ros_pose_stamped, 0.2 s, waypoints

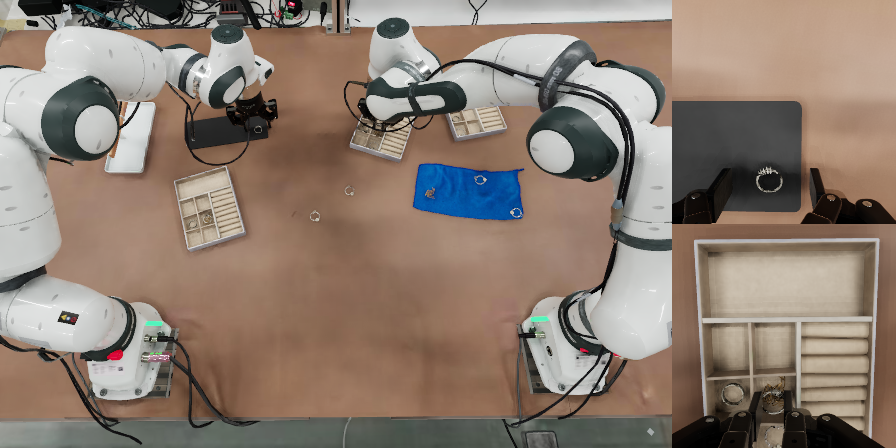R 570 -109 38, 0 -1 -100, -36 -93 1, 21. L 590 252 15, 0 0 -100, 16 -99 0, 67. Camera -113 14 1035, 35 1 -93, -1 -100 -1
right_pose: {position: {x: 0.5701, y: -0.1086, z: 0.0376}, orientation: {x: 0.983, y: -0.182, z: 0.000, w: 0.003}}
right_gripper: {position: 0.0214}
left_pose: {position: {x: 0.5896, y: 0.2516, z: 0.0146}, orientation: {x: 0.997, y: 0.079, z: 0.001, w: 0.001}}
left_gripper: {position: 0.0673}

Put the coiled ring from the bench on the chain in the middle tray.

right_pose: {position: {x: 0.5701, y: -0.1086, z: 0.0378}, orientation: {x: 0.983, y: -0.183, z: 0.000, w: 0.003}}
right_gripper: {position: 0.0001}
left_pose: {position: {x: 0.5856, y: 0.2527, z: 0.0155}, orientation: {x: 0.997, y: 0.077, z: -0.002, w: 0.000}}
left_gripper: {position: 0.0676}
